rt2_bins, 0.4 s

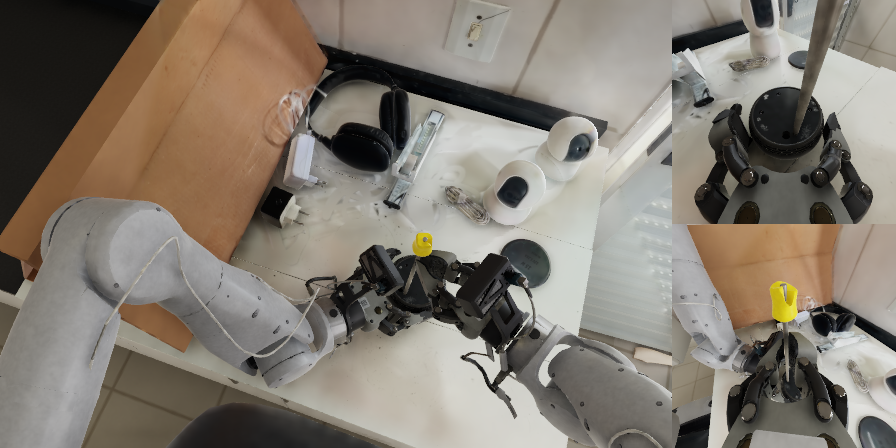R 450 -24 205, 35 93 -8, 94 -35 0, 5. L 480 -28 29, 74 -62 -25, -64 -77 0, 102. Camera 177 -13 904, 37 15 -92, 37 -93 0

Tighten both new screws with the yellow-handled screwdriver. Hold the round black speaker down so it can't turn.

0 128 129 128 127 129 79 255 128 128 128 128 128 128 125
